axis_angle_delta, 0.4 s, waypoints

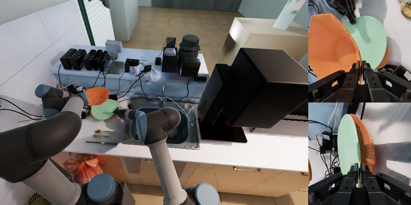R 554 360 58, 37 83 -42, -17 -39 -91, 5. L 507 540 212, 46 -35 -82, -65 49 -57, 5. Camera -122 6 973, 67 3 -74, 8 -100 2

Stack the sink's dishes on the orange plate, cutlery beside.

right position: 0.8 -0.1 -0.8; rotation: 0.39 -0.92 0.00 0.1; gripper: 0.0
left position: -0.1 0.0 0.0; rotation: 0.31 -0.31 -0.90 0.5; gripper: 0.0
